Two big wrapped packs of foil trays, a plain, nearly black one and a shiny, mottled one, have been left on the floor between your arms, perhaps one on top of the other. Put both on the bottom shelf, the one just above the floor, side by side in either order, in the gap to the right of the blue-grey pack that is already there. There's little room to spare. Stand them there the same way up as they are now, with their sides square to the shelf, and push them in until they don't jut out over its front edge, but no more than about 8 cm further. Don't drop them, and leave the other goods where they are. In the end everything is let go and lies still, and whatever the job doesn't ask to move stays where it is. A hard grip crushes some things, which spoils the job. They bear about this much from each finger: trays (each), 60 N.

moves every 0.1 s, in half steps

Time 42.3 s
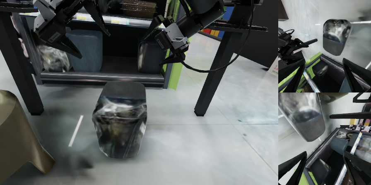C532 R513531356434571526432429519093 L473525339563577514423564497095

R487466408495466489500
R484466422490474494505
R486468429489476497505
R489470435491478496500
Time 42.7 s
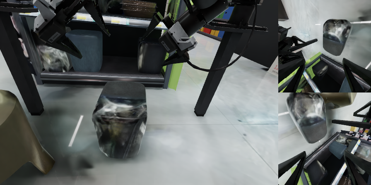C532 R513529351436574521426433509097 L473525339563577514423564497095

R491470432490478494500
R486468431489480497500
R487466433487482497500
R488468437489482497500
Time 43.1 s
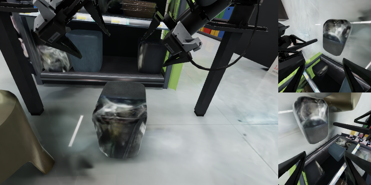C532 R513529347438576519423436502097 L473525339563577514423564497095

R490468437489482497500
R488468439487484499500
R488468445486486502500
R489470451486490502500
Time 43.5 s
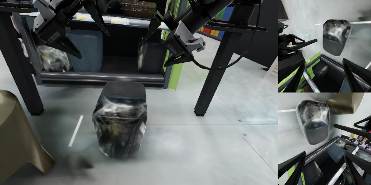C532 R513529345439577518421438498097 L473525339563577513423564497095

R490470453486492502500
R488470454485492504500
R488470454485492504500
R491476463486494503500
